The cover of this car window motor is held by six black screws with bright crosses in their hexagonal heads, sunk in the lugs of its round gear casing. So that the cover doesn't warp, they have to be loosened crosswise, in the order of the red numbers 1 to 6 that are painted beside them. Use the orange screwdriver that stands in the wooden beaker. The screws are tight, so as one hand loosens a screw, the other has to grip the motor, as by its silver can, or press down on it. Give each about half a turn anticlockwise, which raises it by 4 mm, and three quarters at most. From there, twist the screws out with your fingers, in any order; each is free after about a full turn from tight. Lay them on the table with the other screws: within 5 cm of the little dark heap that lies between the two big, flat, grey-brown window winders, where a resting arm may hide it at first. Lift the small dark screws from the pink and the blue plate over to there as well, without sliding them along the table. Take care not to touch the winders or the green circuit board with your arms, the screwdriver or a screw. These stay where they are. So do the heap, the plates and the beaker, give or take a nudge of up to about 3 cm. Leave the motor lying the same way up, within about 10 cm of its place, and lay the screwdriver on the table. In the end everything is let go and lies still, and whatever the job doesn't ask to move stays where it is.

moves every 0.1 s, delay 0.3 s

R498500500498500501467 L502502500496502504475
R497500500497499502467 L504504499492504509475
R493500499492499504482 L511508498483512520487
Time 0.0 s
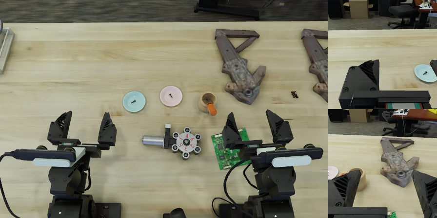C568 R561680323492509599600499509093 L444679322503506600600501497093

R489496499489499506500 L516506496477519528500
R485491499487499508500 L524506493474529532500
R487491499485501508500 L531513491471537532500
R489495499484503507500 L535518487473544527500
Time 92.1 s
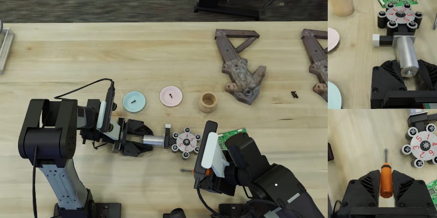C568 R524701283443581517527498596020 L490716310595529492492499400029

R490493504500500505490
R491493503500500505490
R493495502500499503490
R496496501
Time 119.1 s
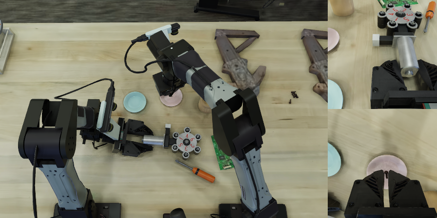C568 R504715354495599511591500541006 L490716310595529492492499400029

hold
R500491501
R500483501
R505464501501501500495
R510450500500502500495
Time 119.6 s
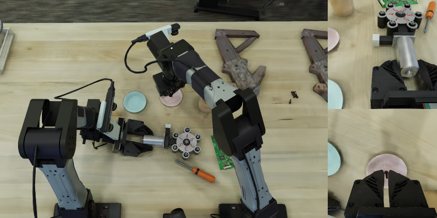C568 R504715354495599511591500541006 L490716310595529492492499400029

R532451499499506499495
R551457497498510499495
R578475495496516498495
R592481497497519498495
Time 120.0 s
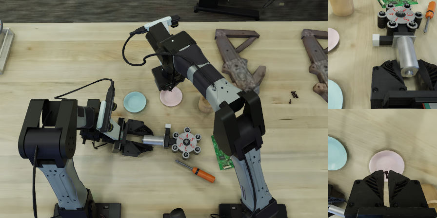C568 R503704355493599513591501541006 L490716310595529492492499400029

R594486498499519499495
R590489501501518500495
R586491503502517500495
R584492506503516500495
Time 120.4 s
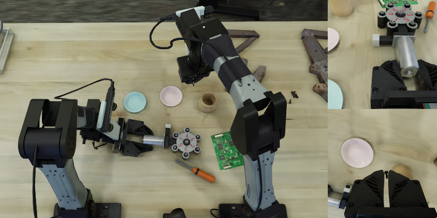C568 R526698356497599510597501523006 L490716310595529492492499400029

R584492507504516500495
R584492506504516500495
R585492505504516500495
R585492506504515499495
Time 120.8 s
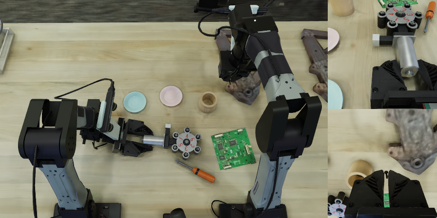C568 R556697358500600508600500500006 L490716310595529492492499400029

R584495509504515499495
R583504507501515500495
R574521503499513501495
R565532500498512501495
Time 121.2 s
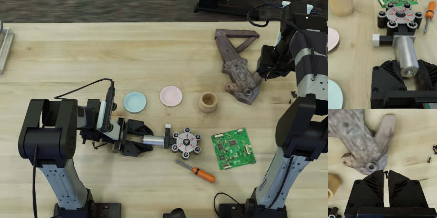C568 R586695360503599512598500478006 L490716310595529492492499400029

R544539499498508501495
R532541504500505500495
R516537508
R508537507
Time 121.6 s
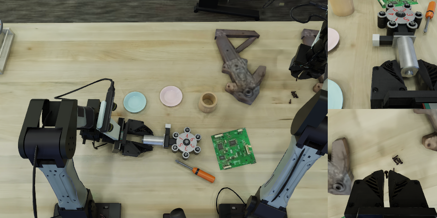C568 R611700360505599511592500460006 L490716310595529492492499400029

R505534505
R504530505
R504524504
R504519503
